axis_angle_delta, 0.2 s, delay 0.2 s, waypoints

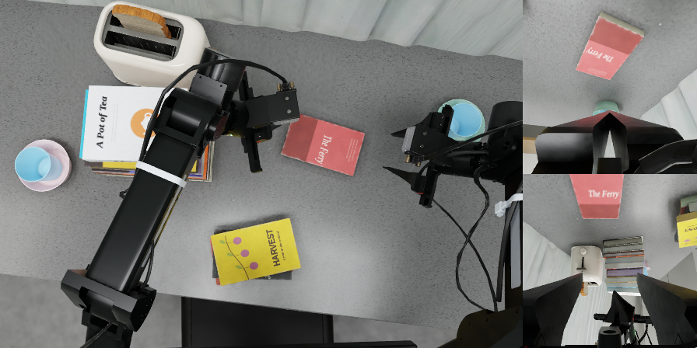R 421 -261 233, 20 70 -69, -96 29 0, 61. L 471 -47 233, 7 -62 -78, 99 14 -2, 0. Camera 310 -9 961, 10 -2 -99, -1 -100 2

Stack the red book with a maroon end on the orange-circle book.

right position: 0.2 -1.5 -6.4; rotation: 0.44 0.45 0.78 2.2; gripper: 6.0
left position: 1.2 -1.4 -6.6; rotation: -0.12 -0.07 0.99 2.7
